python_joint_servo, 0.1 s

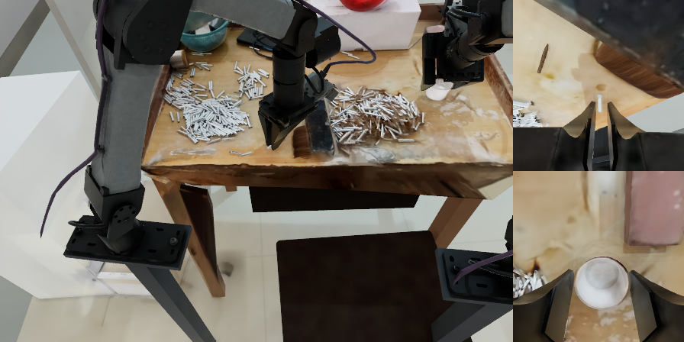R joints 7 105 59 -5 0 0, 425 -259 29, 63 8 -77, 12 -99 -1, 59. L joints -43 119 83 -56 0 2, 246 80 12, -3 2 -100, -70 -71 1, 12. Camera -253 2 559, 60 15 -79, 14 -99 -8
right.servo_j([0.119, 1.835, 1.032, -0.084, -0.001, 0.006])
right.gripper.move(0.059)
left.servo_j([-0.749, 2.072, 1.446, -0.979, 0.008, 0.028])
left.gripper.move(0.012)

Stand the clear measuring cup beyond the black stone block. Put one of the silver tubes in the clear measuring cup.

right.servo_j([0.117, 1.835, 1.031, -0.084, -0.008, -0.003])
right.gripper.move(0.018)
left.servo_j([-0.748, 2.075, 1.438, -0.943, 0.004, 0.022])
left.gripper.move(0.000)
